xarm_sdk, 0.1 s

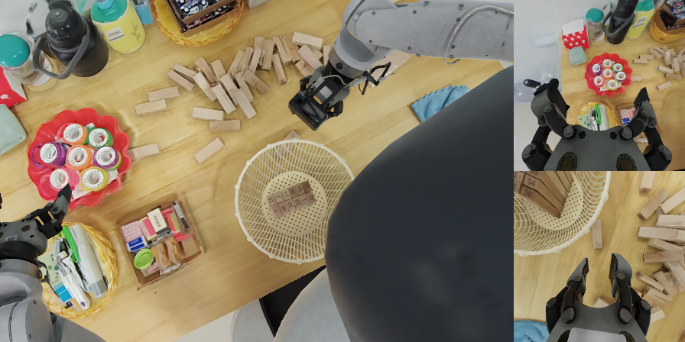R 374 -150 64, -14 56 -81, 97 25 1, 38. L 459 350 231, 80 -21 -56, -27 -96 -3, 121. Camera 185 83 946, 16 -10 -98, -52 -85 0
right.set_servo_cartesian([374.2, -150.4, 63.7, 179.5, -35.5, 104.6])
right.set_gripper_position(269)
left.set_servo_cartesian([459.0, 350.4, 231.3, -177.0, -55.9, -18.4])
left.set_gripper_position(850)

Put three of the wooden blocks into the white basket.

right.set_servo_cartesian([373.0, -149.6, 56.2, 179.7, -35.1, 105.3])
right.set_gripper_position(266)
